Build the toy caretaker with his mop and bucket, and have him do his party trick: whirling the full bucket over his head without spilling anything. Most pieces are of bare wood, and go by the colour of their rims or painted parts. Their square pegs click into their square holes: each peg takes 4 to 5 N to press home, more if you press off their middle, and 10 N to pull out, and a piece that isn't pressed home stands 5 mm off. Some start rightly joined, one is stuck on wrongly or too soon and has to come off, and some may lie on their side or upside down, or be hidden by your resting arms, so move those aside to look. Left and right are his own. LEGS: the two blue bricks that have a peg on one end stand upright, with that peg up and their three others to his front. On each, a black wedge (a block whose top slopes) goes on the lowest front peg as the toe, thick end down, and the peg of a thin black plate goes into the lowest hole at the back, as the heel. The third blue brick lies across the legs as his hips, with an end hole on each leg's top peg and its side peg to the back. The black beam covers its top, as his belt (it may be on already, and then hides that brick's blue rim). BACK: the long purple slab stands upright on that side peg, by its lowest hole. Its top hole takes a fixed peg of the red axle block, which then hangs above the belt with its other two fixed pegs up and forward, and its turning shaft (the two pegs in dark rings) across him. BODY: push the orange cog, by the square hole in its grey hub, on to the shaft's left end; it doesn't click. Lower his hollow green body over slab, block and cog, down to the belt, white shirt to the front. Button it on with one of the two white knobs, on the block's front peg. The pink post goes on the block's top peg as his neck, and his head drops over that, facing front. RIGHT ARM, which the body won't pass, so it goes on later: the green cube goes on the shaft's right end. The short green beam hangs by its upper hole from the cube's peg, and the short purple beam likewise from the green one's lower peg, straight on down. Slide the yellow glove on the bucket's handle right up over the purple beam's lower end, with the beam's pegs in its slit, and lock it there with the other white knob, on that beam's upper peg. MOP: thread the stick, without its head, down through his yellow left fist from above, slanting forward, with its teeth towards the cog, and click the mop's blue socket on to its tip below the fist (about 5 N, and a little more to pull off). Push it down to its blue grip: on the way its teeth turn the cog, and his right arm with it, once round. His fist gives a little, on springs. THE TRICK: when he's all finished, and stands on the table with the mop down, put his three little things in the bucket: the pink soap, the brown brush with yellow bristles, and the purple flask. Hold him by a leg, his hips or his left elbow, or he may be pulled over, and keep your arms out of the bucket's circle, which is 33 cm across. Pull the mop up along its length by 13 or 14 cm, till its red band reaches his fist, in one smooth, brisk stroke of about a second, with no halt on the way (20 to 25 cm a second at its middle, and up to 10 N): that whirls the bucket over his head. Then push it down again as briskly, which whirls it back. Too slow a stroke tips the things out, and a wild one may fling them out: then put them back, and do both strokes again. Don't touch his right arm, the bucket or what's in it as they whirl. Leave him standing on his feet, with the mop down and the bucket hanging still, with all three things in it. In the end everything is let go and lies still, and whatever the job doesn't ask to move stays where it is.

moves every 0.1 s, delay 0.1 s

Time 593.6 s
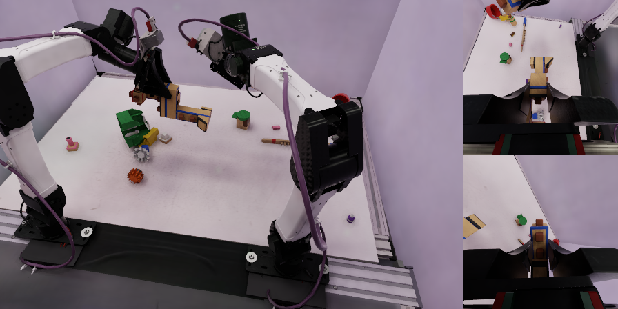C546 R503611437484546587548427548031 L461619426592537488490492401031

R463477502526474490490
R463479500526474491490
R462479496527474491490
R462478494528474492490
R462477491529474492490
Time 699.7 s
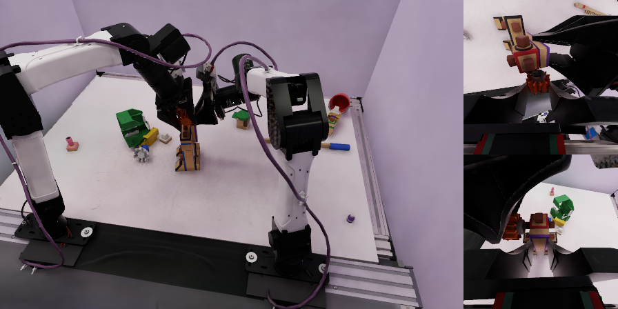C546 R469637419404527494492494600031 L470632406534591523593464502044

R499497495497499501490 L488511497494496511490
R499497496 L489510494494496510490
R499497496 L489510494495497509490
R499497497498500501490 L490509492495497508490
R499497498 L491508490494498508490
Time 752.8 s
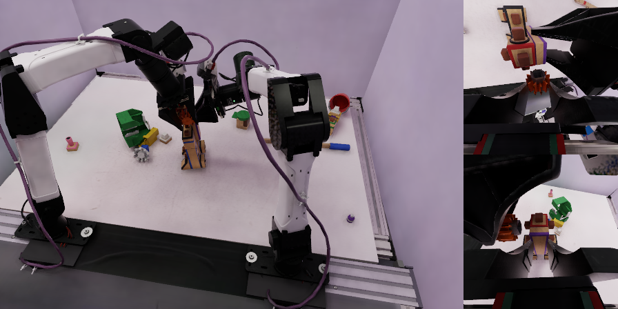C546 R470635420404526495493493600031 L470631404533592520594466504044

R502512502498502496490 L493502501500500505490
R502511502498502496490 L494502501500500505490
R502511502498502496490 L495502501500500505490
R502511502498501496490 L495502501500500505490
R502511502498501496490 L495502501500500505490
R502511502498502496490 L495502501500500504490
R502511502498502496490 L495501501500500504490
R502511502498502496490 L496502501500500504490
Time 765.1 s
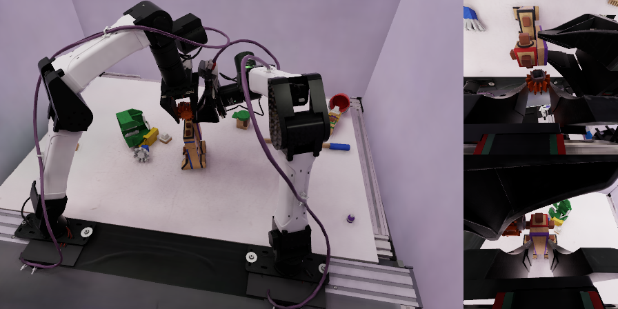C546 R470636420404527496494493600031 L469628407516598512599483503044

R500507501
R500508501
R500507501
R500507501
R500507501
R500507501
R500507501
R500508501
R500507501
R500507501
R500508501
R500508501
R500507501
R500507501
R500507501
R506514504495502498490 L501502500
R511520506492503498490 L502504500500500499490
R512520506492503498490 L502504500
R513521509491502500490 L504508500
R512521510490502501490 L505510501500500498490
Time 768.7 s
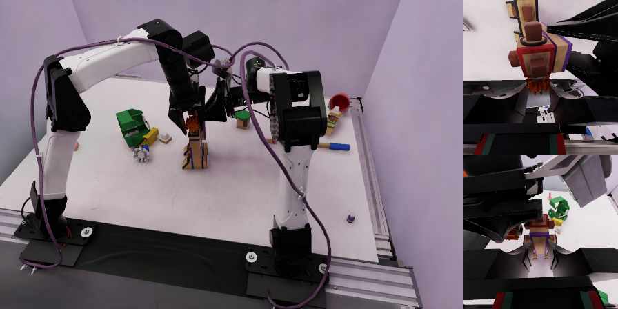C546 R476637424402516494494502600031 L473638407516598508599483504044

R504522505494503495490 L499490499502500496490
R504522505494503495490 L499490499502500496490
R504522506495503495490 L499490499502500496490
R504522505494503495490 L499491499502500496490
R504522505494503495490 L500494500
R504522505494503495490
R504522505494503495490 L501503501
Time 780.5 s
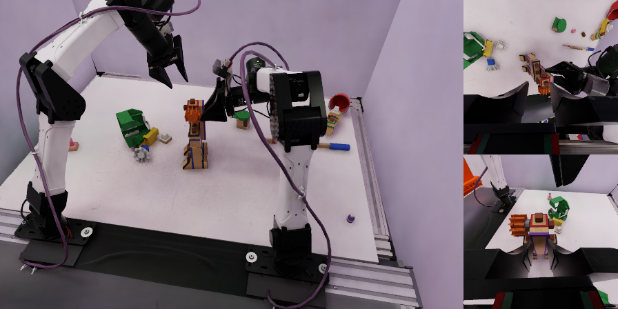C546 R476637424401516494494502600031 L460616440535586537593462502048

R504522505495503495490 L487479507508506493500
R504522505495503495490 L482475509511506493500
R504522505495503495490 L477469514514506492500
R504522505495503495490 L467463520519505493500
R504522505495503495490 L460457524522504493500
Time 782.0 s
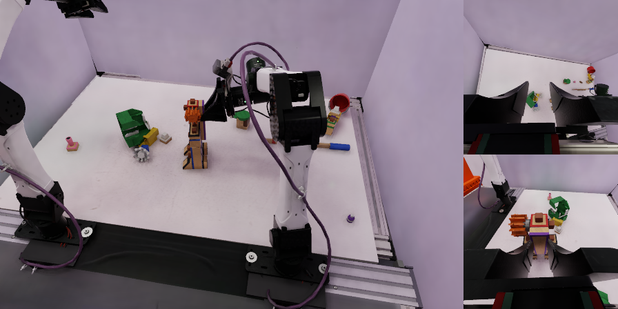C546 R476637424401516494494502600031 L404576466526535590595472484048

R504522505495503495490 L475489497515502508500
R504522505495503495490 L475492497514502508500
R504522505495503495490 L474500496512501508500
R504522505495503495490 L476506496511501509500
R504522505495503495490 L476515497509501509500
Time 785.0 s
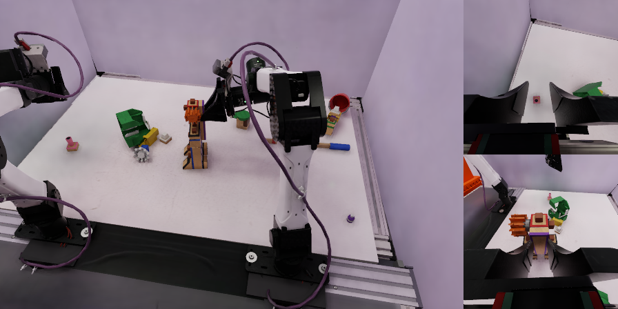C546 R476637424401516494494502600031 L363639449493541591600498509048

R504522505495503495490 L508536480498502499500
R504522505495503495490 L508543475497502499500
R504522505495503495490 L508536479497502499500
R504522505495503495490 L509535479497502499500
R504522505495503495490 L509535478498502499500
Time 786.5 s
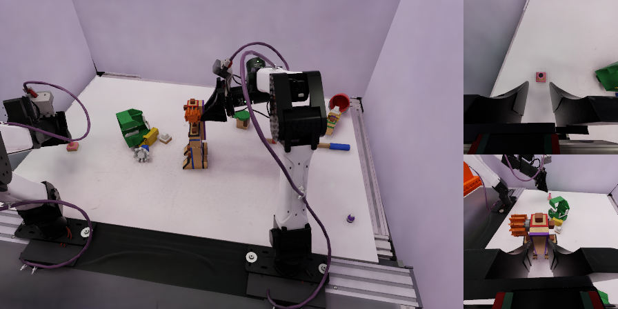C546 R476637424401516494494502600031 L361665432486549586599501516048

R504522505495503495490 L513519487498504497500
R504522505495503495490 L513519487498503497500
R504522505495503495490 L513517489498504497500
R504522505495503495490 L513514491499504497500
R504522505495503495490 L513512493499504497500
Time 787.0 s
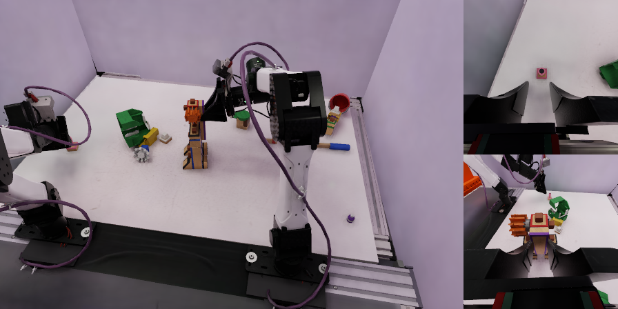C546 R476637424401516494494502600031 L361667430485549586599501516048

R504522505495503495490 L513512493499504497500
R504522505495503495490 L514512492498504497500
R504522505495503495490 L514513492498504497500
R504522505495503495490 L514513492498504497500
R504522505495503495490 L514513492498504497500
R504522505495503495490 L515513492498505497500
R504522505495503495490 L515513492498505497500
R504522505495503495490 L515513492498505497500
R504522505495503495490 L515513492498505496500
R504522505495503495490 L515513492498505496500
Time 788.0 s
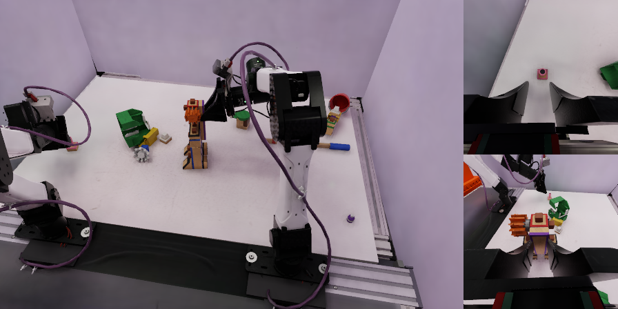C546 R476637424401516494494502600031 L360667430484549586599502517048

R504522505495503495490 L514511493498504496500
R504522505495503495490 L513508496499504497500
R504522505495503495490 L513508496499504497500
R504522505495503495490 L513509496499504497500
R504522505495503495490 L512509495499504497500
R504522505495503495490 L512508495499504497500
R504522505495503495490 L512508496499504497500
R504522505495503495490 L513507496499504497500
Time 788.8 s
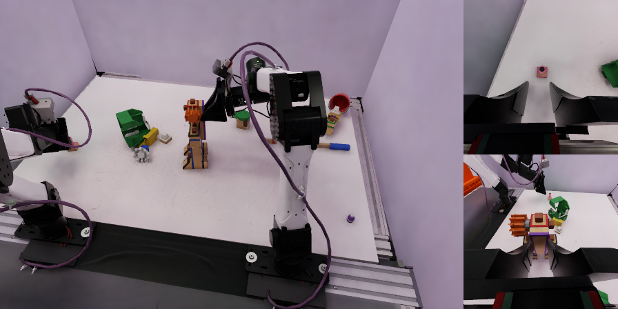C546 R476637424401516494494502600031 L361668429485549586599502517048

R504522505495503495490 L513508496499504497500
R504522505495503495490 L513508496499504497500
R504522505495503495490 L512508496499504497500
R504522505495503495490 L512508496499504497500
R504522505495503495490 L512508496499504497500
R504522505495503495490 L512508496499504497500
R504522505495503495490 L511509496499504497500
R504522505495503495490 L510508497499503497500
R504522505495503495490 L509505499500503497500
R504522505495503495490 L509504499500503497500
R504522505495503495490 L509505498500503497500
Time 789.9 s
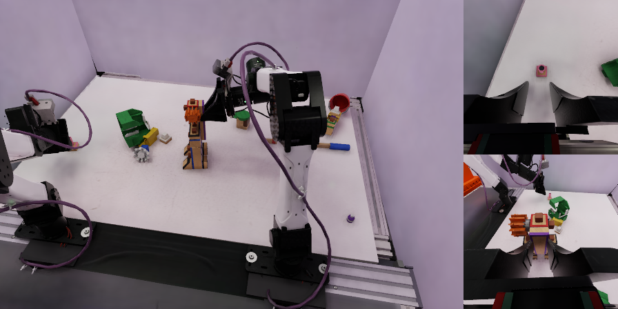C546 R476637424401516494494502600031 L361669429485549586599502516048

R504522505495503495490 L509506498499503497500
R504522505495503495490 L510506498499504497500
R504522505495503495490 L509506498499503497500
R504522505495503495490 L509506498499503497500
R504522505495503495490 L510506498499503497500
R504522505495503495490 L509506498499503498500
R504522505495503495490 L509506498499503498500
R504522505495503495490 L508506498499503498500
R504522505495503495490 L508506498499503497500
R504522505495503495490 L508506498499503497500
R504522505495503495490 L509506498499503497500
R504522505495503495490 L509506498499503497500
R504522505495503495490 L509506498499503497500
R504522505495503495490 L509506498499503497500
R504522505495503495490 L509506498499503498500
R504522505495503495490 L509506498499503498500
R504522505495503495490 L509506498499503497500
R504522505495503495490 L508506498499503497500
R504522505495503495490 L508506498499503497500
R504522505495503495490 L509506498499503497500
R504522505495503495490 L509506498499503498500
R504522505495503495490 L509506498499503498500
R504522505495503495490 L509506498499503498500
R504522505495503495490 L505509506
R504522505495503495490 L503511513499501499500
R504522505495503495490 L501512516
R504522505495503495490 L501508518
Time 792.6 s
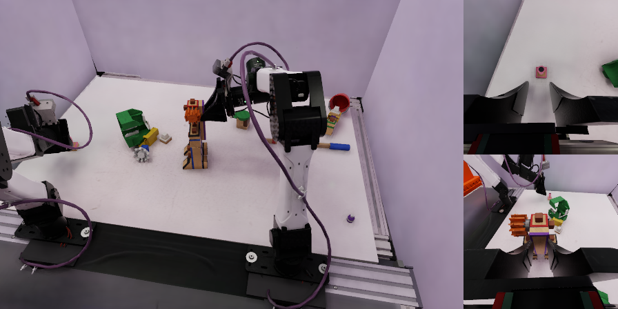C546 R476637424401516494494502600031 L361672430486551585599501515048

R504522505495503495490 L499499520503500501500
R504522505495503495490 L498493522505500501500
R504522505495503495490 L498492522505500501500
R504522505495503495490 L498491521505500501500
R504522505495503495490 L499491521505500501500
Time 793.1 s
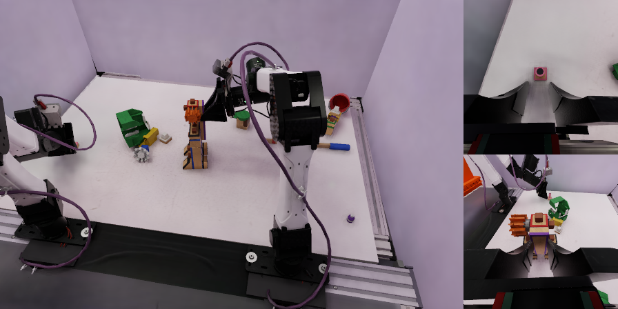C546 R476637424401516494494502600031 L361677433487553584599502515048

R504522505495503495490 L499493520504500500500
R504522505495503495490 L500493518504500500500
R504522505495503495490 L500492515504500499500
R504522505495503495490 L501490512504500499500
R504522505495503495490 L501490511504500499500
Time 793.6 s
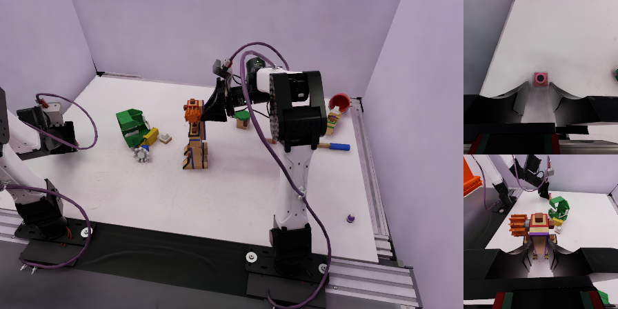C546 R476637424401516494494502600031 L361678436486552584599502515048

R505522505495503495490 L501491510503500499500
R504522505495503495490 L501491510503500499500
R504522505495503495490 L501492510
R504522505494503495490 L502492509
R504522505494503495490 L502492509
R504522505495503495490 L502492509
R504522505495503495490 L501492509
R504522505495503495490 L502492509
R504522505495503495490 L502492509
R504522505495503495490 L502492509
R504522505495503495490 L501492509
R504522505495503495490 L501492509
R504522505495503495490 L501493509
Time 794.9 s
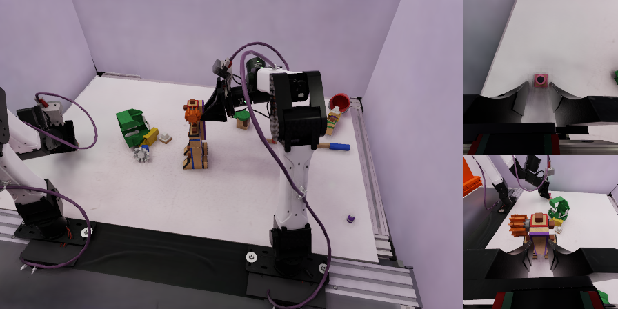C546 R476637424401516494494502600031 L360677437486551585599502515048

R505522505495503495490 L502495507
R504522505495503495490 L502495506
R504522505494503495490 L502496506
R504522505494503495490 L501496506
R504522505495503495490 L501496506
R504522505495503495490 L501496506
R504522505495503495490 L501496506
R504522505495503495490 L501496506
R504522505495503495490 L501496505
R504522505495503495490 L501497503
R504522505495503495490
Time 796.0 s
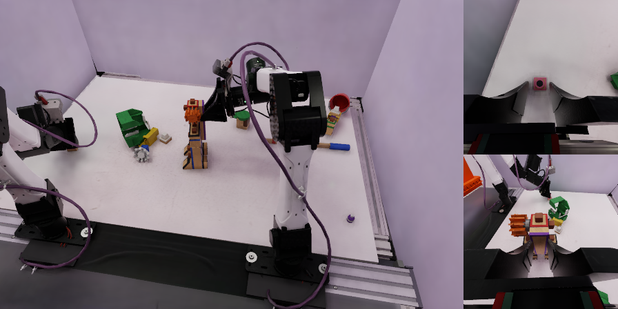C546 R476637424401516494494502600031 L361675439487550586599501515048

R504522505495503495490
R504522505495503495490
R504522505495503495490
R505522505495503495490
R505522505495503495490 L500500500500500500460
R504522505495503495490 L500500500500500500460
R504522505494503495490 L500500500500500500471
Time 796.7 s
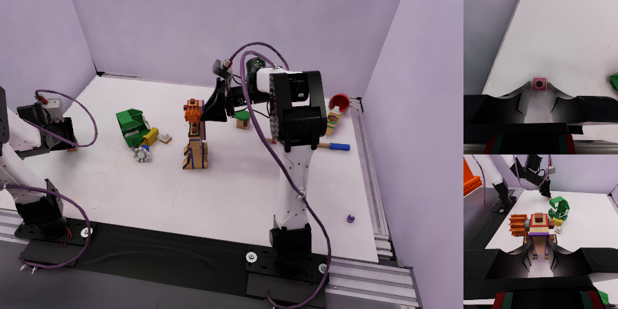C546 R476637424401516494494502600031 L361675439487550586599501515018

R504522505494503495490 L500500500500500500491
R504522505494503495490 L500500500500500500491
R504522505495503495490 L500500500500500500491
R504522505495503495490 L499488501
R504522505495503495490 L499476502
R504522505495503495490 L506457507500503500490
R504522505495503495490 L513445509499507500490
R504522505495503495490 L529449515495513500490
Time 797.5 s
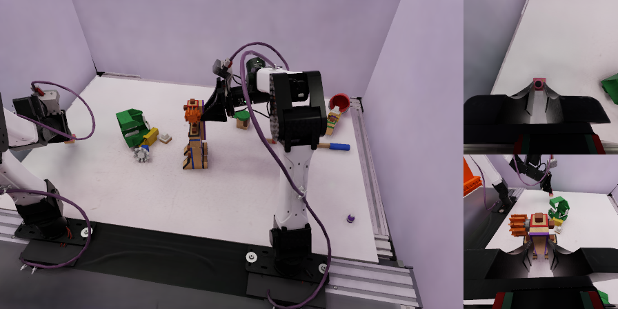C546 R476637424401516494494502600031 L361662443487544589599502513018

R504522505495503495490 L541461517491518499490
R504522505495503495490 L552473516488523499490
R504522505495503495490 L555477513487525500490
R504522505495503495490 L557477508487525500490
R504522505495503495490 L558473505488525501490
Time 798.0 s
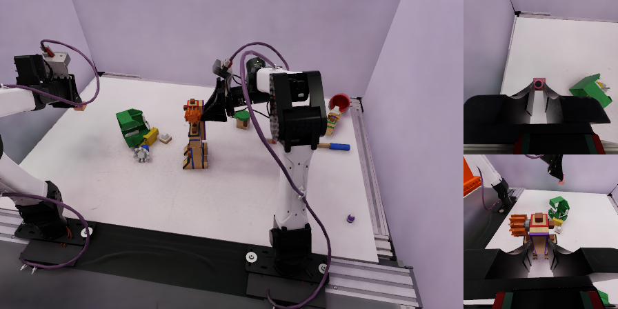C546 R476637424401516494494502600031 L378640456508545589599503490018

R504522505495503495490 L560471499489525501490
R504522505495503495490 L560471495490525502490
R505522505495503495490 L560472488490526502490
R505522505495503495490 L559472484490526502490
R504522505495503495490 L559472478490526503490
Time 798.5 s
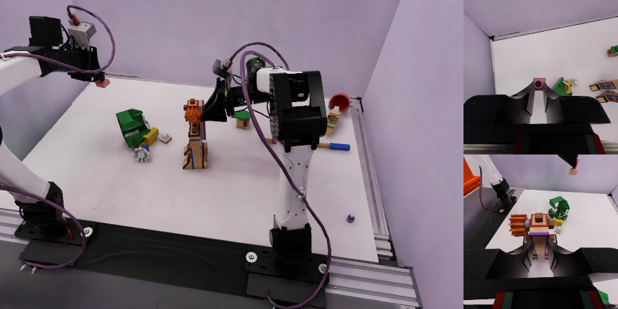C546 R476637424401516494494502600031 L399623460530547583593504464018

R504522505494503495490 L559473473490526503490
R504522505494503495490 L559476467490527503490
R504522505494503495490 L559480463490528503490
R504522505495503495490 L552488462491527503490
R504522505495503495490 L546495463491525503490
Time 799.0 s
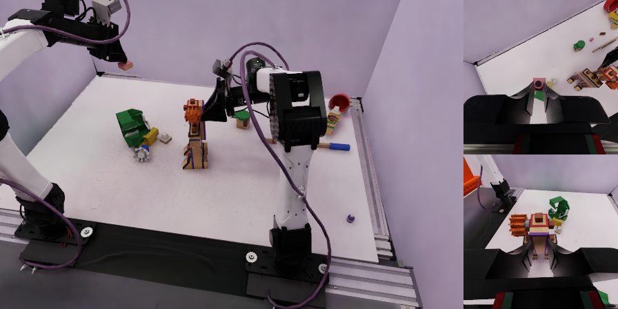C546 R476637424401516494494502600031 L426605454555549568576504435018

R504522505495503495490 L538501466492522504490
R504522505495503495490 L537503468493522503490
R504522505495503495490 L539504468494523503490
R504522505495503495490 L534505470494521502490
R504522505495503495490 L536507471495522502490
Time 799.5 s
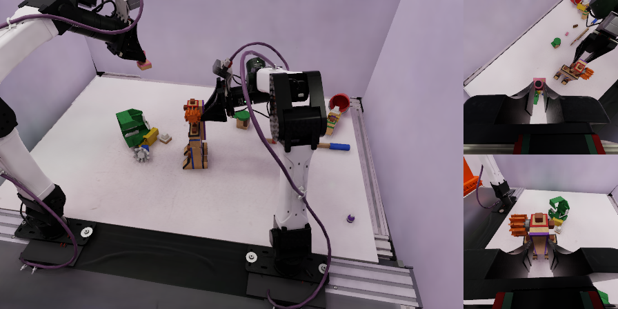C546 R476637424401516494494502600031 L443602445569552551558503418018

R504522505495503495490 L537509470495523502490
R504522505495503495490 L532509473496521502490
R504522505495503495490 L534511472496522501490
R504522505495503495490 L534512471496522501490
R505522506495503495490 L526510476497518500490
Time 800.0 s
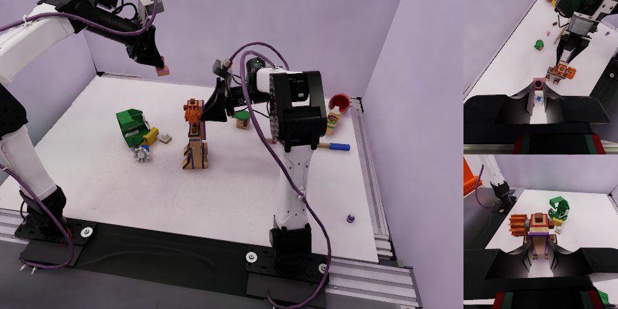C546 R476637424401516494494502600031 L455603439577553535540503409018

R505522506495503495490 L528511474497520500490
R504522505495503495490 L526511474497519500490
R504522505495503495490 L522509477497517500490
R504522505495503495490 L522511476497516500490
R504522505494503495490 L518511478497515500490
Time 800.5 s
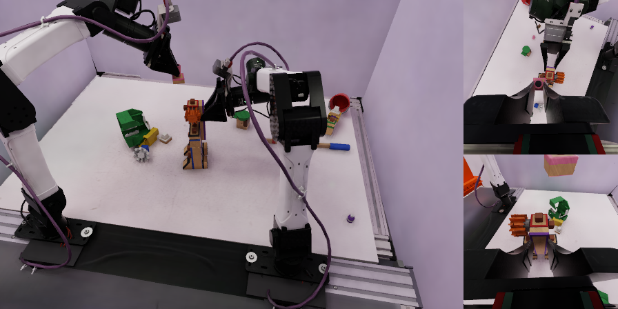C546 R476637424401516494494502600031 L467606432583553519521502402018

R504522505494503495490 L516510479497514500490
R504522505494503495490 L513510483497512500490
R504522505495503495490 L510511487497509500490
R504522505495503495490 L506511490497507499490
R504522505495503495490 L505511491498506499490
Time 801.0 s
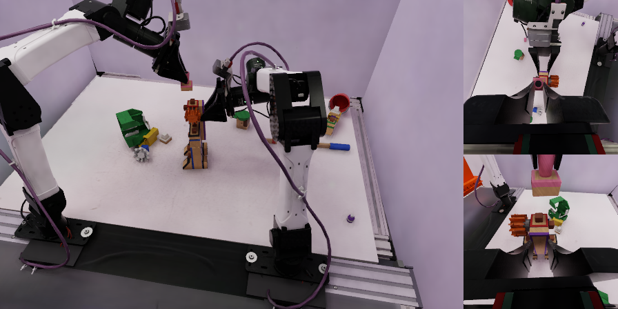C546 R476637424401516494494502600031 L472608428584553512513501401018

R504522505495503495490 L506514491498505499490
R504522505495503495490 L505518491497505500490
R504522505495503495490 L505518490497505500490
R504522505495503495490 L504514491497505500490
R504522505495503495490 L502511492498504500490
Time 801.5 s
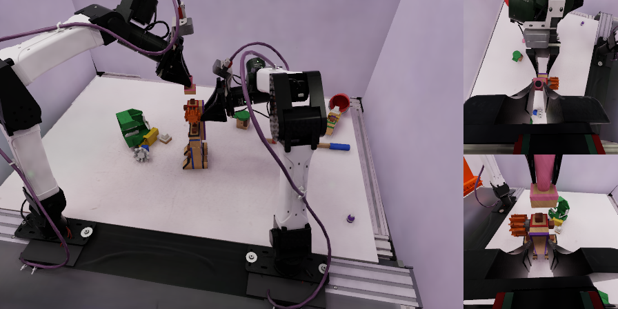C546 R476637424401516494494502600031 L474611428584553510511501401018

R504522505495503495490 L501509492497504500490
R504522505495503495490 L500509492497504500490
R504522506495503495490 L499510492497504501490
R504522506495503495490 L499510491497504501490
R505522505495503495490 L499510491496504501490
R504522505495503495490 L499510491496503501490
R504522505495503495490 L498510491496503501490
R504522505494503495490 L498510492496503501490
R504522505494503495490 L498510492497504501490
R504522505495503495490 L498510492497504501490
R504522505495503494490 L498510492497504501490
R504522505495503495490 L498510492496503501490
R505522505494503495490 L498510491496503501490
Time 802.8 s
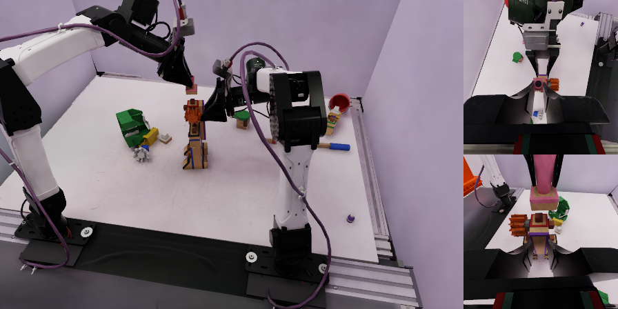C546 R476637424401516494494502600031 L475611428585552510511502401018

R504521506495503495490 L499509492497503501490
R504522506494503495490 L499507493497503500490
R504522506495503495490 L499506493498503500490
R504521506495503495490 L499506493498503500490
R504521506495503495490 L499505493498503500490
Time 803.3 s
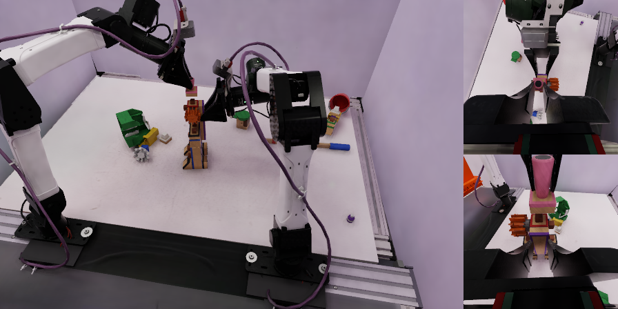C546 R476637424401516494494502600031 L475613427584553509510501401018

R504522505495503494490 L499504493498503500490
R504522506495503495490 L499503493498503500490
R504521506495503495490 L499503493498503500490
R504521506495503495490 L499503493498503500490
R504522506495503494490 L499503493498503500490
R504522506495503495490 L499503493498503500490
R504521506495503495490 L499504494498503500490
R504521506495503495490 L498504495
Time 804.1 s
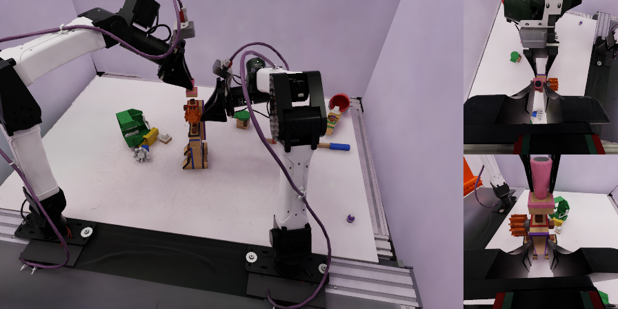C546 R476637424401516494494502600031 L475613427585552508509500400018

R504521506495503495490 L498503496
R504521506495503495490 L498502497
R504521506495503495490 L497502498
R504522506495503495490 L497502498
R504521506495503494490 L497505498501499497490
R504522506495503494490 L496508498503498494490
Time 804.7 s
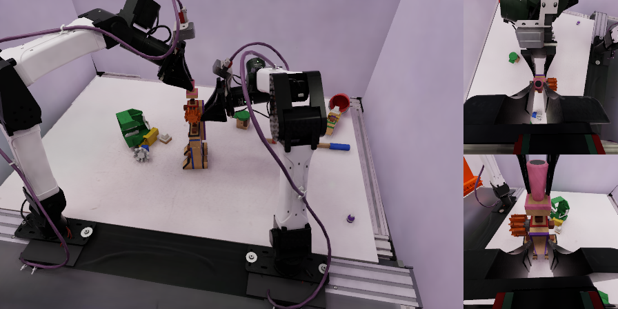C546 R476637424401516494494502600031 L475613426585552506507500400018

R505521506495503495490 L496505499503497494490
R504521507495503495490 L498497502503497494490
R504521507495503495490 L499501503501497497490
R504521506495503495490 L500502504500497498490
R504521507495503495490 L498501502
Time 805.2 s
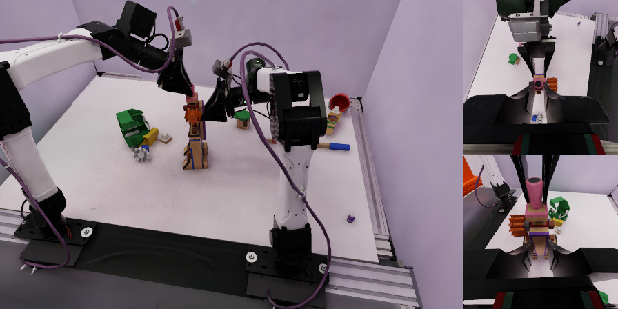C546 R476637424401516494494502600031 L475616425588547508507503400018

R504521507495503494490 L497501502
R504521506495503494490 L497501502
R504521507495503495490 L497502502
R504521507495503495490 L497501502
R504521507495503495490 L497502502
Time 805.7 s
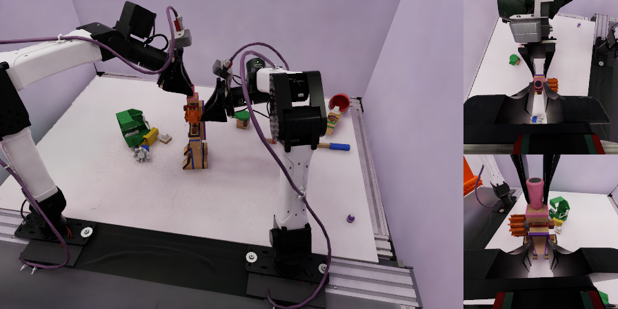C546 R476637424401516494494502600031 L475616425588547508507503400018

R504521507495503494490 L497501502
R504521507495503494490 L497501502
R504521507495503495490 L497501502
R504521507495504495490 L497501502
R504521507495504495490 L497501502
R504521507494503494490 L497501502
R504522506494503494490 L497501501
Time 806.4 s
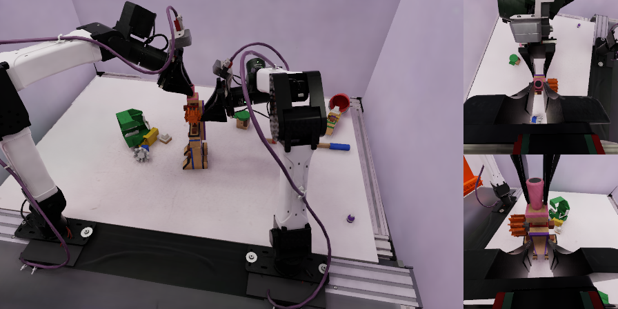C546 R476637424401516494494502600031 L475616425588547508508502400018

R505521506494503494490 L497502501
R504521507495504494490 L498502500
R504521507495504494490 L498502500
R504521507495504494490 L498502500
R504521506494504494490 L498502500
R504521506494504494490 L498502500
R504521506494504494490 L498501500
R505521506494504494490 L498501500
R504522506494504494490 L498501500
R504521506494504494490 L498501500
R504522506494504494490 L498501500
R505522506494504494490 L498501500
R505522506494504494490 L497501501
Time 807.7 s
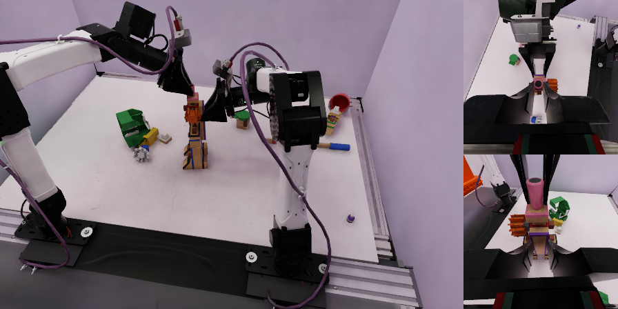C546 R476637424401516493494502600031 L475616425588546509509502400018

R504522506494504494490 L496501502499498501490
R504521506494503494490 L496502502
R504521506494504494490 L496502502
R504521506494504494490 L497505501
R504521507495504494490 L497508501498499501490
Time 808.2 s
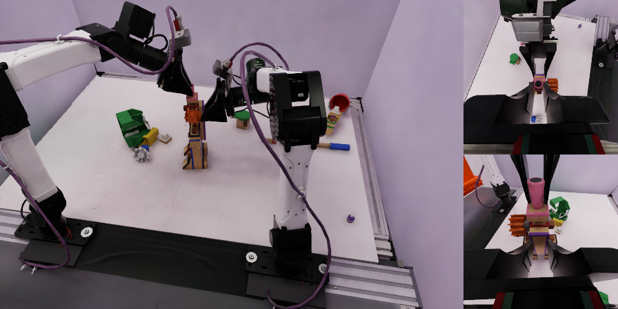C546 R476637424401516493494502600031 L475616425588547510510502401018

R504521506494504494490 L497509501
R504521506494504494490 L498509500497499501490
R505522506494504494490 L498508500497499501490
R505522506494504494490 L498505500
R505522506494504494490 L498504500
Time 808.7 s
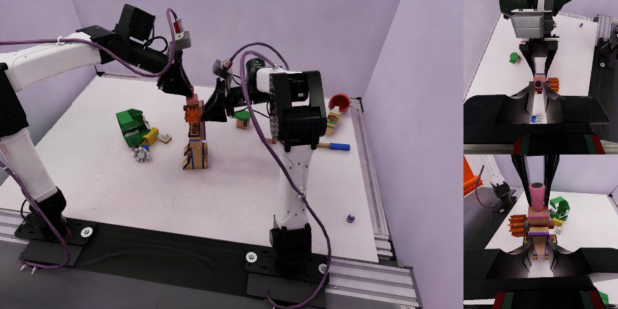C546 R476637424401516493494502600031 L474617425588547510511502401018

R504522506494504494490 L498504500
R504521506494504494490 L498504500
R504522506494504494490 L498504500
R505522506494504494490 L498504500
R505521506494504494490 L498504500
R505522506494504494490 L498504500
R505522506494504494490 L498504500
R504521506494504494490 L498504500
R504522506494504494490 L499504499
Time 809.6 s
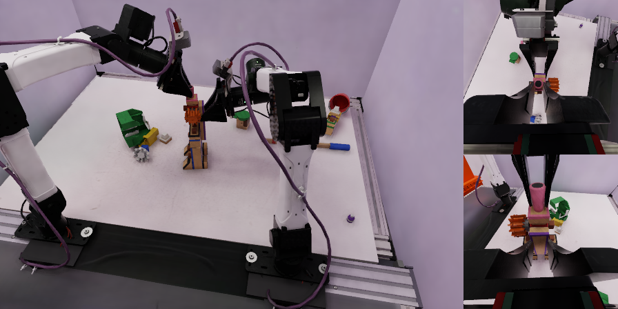C546 R476637424401516493494502600031 L474617425588547510511501401018

R504521506494504494490 L499503499
R505522506494504494490 L499503499
R505521506494504494490 L499503499
R505521506494504494490 L499503499
R505521506494504494490 L499503499
R504522506494504494490 L499503499
R504522506494504494490 L499503499
R504521506494504494490 L499503499
R505522506494504494490 L499503500
R505522506494504494490 L499503500
R505521506494504494490 L499503499
R504521506494504494490 L499503499
R504522506494504494490 L497509499498500503490
R505522506494504494490 L496514498497499505490
R505521506494504494490 L494520497495499507490
R505521506494504494490 L492525497494499509490
R504521506494503494490 L492525497494499508490
R504521506494504494490 L492528497493498509490
R504521506494504494490 L491532496492498511490
R505521507495504494490 L490534496492498511490
R505522507494504494490 L490534496491498511490
R505521507494504494490 L489537495491498512490
R504521506494504494490 L488540495490498513490
R504521506494504494490 L488542494489497514490
R504521506494504494490 L487545494489497515490
R505521507494504494490 L487545494489497515490
R505521507494504494490 L487544494489497515490
R505521507494504494490 L487544494489497515490
R504521506494504494490 L487543494489497514490
R505522506494504494490 L487543494489497514490
R505521506494504494490 L487543494489497514490
R505521507494504494490 L487543494489497514490
R504521506494504494490 L487542494489497514490
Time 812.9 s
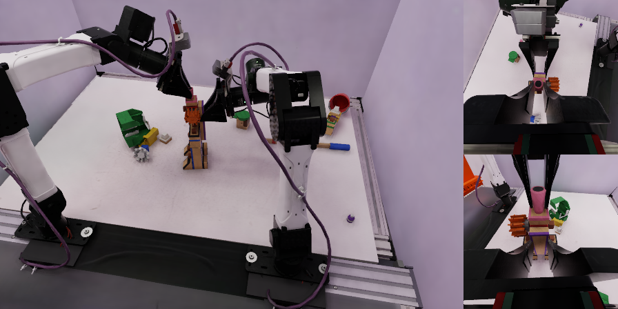C546 R475637424401516493493502600031 L474619425587547510511500401018

R504521506494504494490 L487541494489497514490
R504521506494504494490 L487541494489497514490
R505521507494504494490 L487541495489497514490
R505522507494504494490 L487544496489497515490
R505521506494504494490 L486546497489496516490
R505521506494504494490 L486548498489496516490
R504521506494504494490 L486550499489495517490
R504522506494504494490 L485552501490495517490
R504521506494504494490 L485553502490494517490
R505521506494504494490 L485553502490494517490
R505521506494504494490 L485553502490494517490
R505521506494504494490 L485553502490494518490
R505522506494504494490 L485553502490494518490
R505522506494504494490 L485553502490494518490
R505521506494504494490 L485552502490494517490
R504522506494504494490 L485553502490494517490
R504521506494503494490 L485553502490494518490
R504521506494504494490 L486553499490496518490
R505521506494504494490 L487554496491498518490
R505521507495504494490 L489552498492498517490
R505522506494504494490 L490550499493498516490
